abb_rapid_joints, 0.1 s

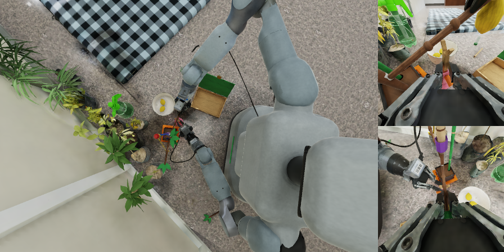R joints 10 24 -87 104 48 -12 -19, 373 -163 219, 18 55 -82, 95 -31 0, 9. L joints 60 -70 30 -80 -18 0 -11, 383 -133 122, 65 -63 -43, -69 -72 0, 14. Camera 286 -44 1251, 2 -6 -100, -99 -15 -1
T_ROB_R: MoveAbsJ [10.2,23.8,-86.9,104.0,47.7,-11.8,-19.3], vmax, fine, tool0;
T_ROB_R: g_MoveTo 8.8;
T_ROB_L: MoveAbsJ [59.5,-70.5,29.9,-80.1,-17.8,0.1,-11.0], vmax, fine, tool0;
T_ROB_L: g_MoveTo 13.7;

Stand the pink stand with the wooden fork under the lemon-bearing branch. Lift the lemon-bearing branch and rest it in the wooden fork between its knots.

T_ROB_R: MoveAbsJ [8.7,24.6,-87.6,102.2,47.0,-10.0,-18.7], vmax, fine, tool0;
T_ROB_R: g_MoveTo 1.9;
T_ROB_L: g_MoveTo 6.4;
